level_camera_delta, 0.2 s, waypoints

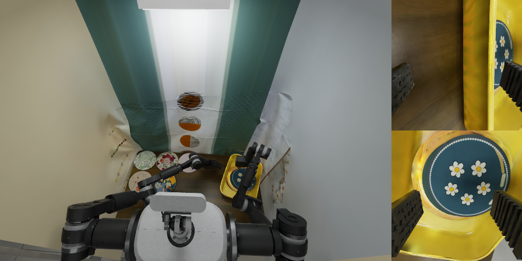R 332 1131 573, 0 100 0, 100 0 -7, 62. L 161 1197 610, 65 75 7, 73 -60 -32, 79. Camera 1276, -1 77 63, 100 1 0

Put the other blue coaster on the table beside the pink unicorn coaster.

R500500500500500500498 L535505480499500495501
